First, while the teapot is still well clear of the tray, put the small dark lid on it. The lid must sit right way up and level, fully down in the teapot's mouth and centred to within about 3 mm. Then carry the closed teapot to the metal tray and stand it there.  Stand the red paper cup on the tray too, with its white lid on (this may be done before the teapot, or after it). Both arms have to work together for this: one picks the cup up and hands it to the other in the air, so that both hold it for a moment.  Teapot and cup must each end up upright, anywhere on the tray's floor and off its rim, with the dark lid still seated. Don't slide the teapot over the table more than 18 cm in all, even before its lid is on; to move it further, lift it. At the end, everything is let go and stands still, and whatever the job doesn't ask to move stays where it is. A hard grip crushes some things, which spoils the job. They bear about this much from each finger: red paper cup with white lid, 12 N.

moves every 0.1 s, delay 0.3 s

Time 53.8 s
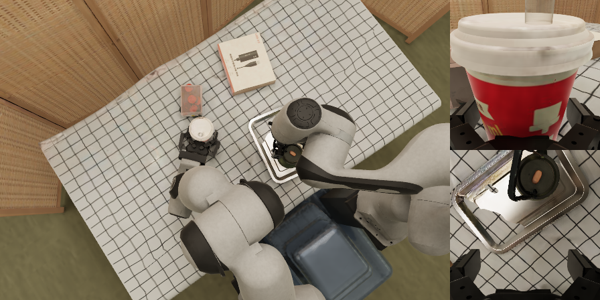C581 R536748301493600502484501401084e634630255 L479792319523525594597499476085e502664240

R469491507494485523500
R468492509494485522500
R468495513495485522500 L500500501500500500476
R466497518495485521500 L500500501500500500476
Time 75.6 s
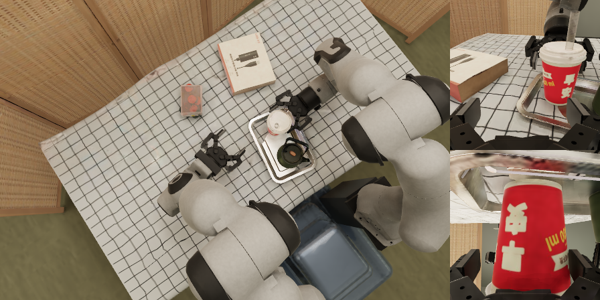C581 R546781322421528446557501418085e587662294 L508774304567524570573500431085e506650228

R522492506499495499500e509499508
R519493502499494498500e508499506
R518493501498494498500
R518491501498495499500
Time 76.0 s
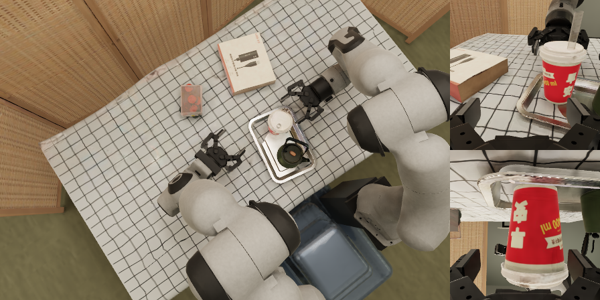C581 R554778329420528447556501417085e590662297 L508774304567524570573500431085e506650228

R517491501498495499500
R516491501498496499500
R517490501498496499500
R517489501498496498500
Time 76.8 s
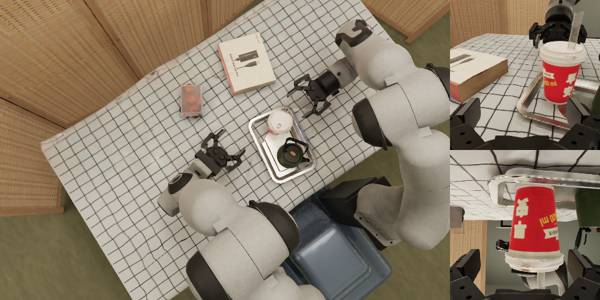C581 R559776333420528446557502418085e593662299 L508774304567524570573500431085e506650228

R509494494498495498500
R508494494498496498500
R507494496498497499500
R504495498
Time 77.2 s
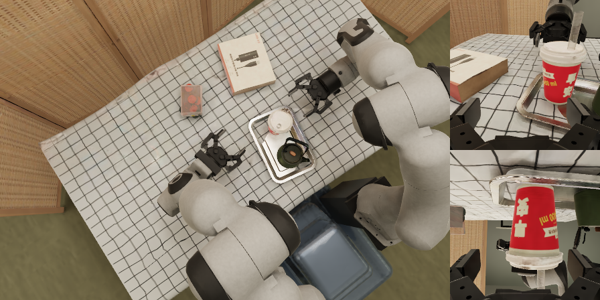C581 R560776332421528445558501418085e593662300 L508774304567524570573500431085e506650228

R502496499
R500498500
R499498500
hold
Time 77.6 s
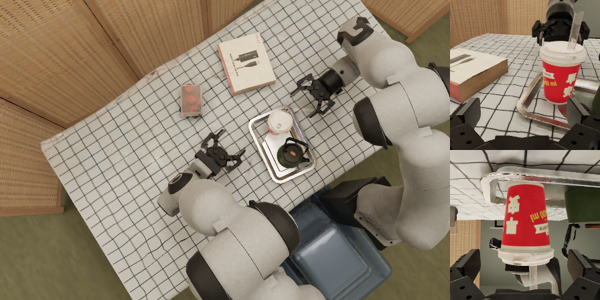C581 R562775331423528442560500420085e593662300 L508774304567524570573500431085e506650228

hold
hold
hold
hold
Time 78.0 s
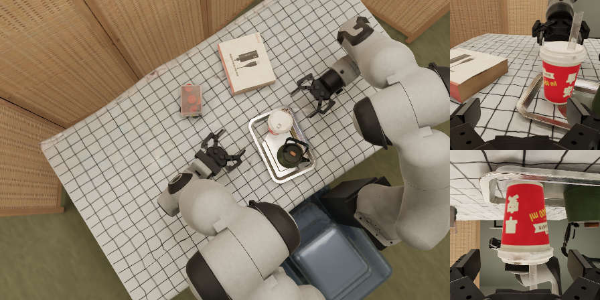C581 R562774331423528442560499420085e593662300 L508774304567524570573500431085e506650228

hold
hold
hold
hold
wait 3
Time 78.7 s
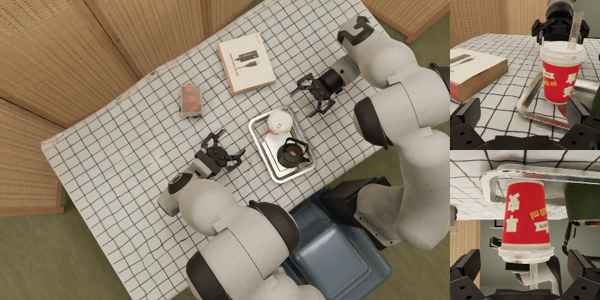C581 R562774332423528442560500420085e593662299 L508774304567524570573500431085e506650228

hold
hold
hold
hold
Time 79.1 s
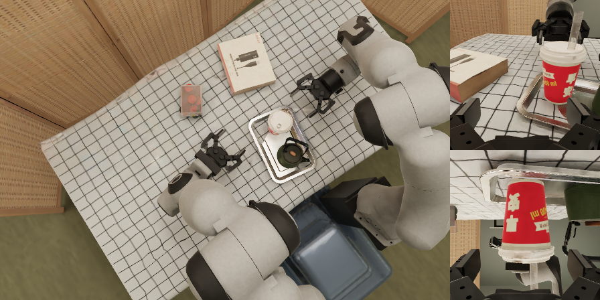C581 R562774332423527442560500420085e593662299 L508774304567524571573500431085e506650228

done
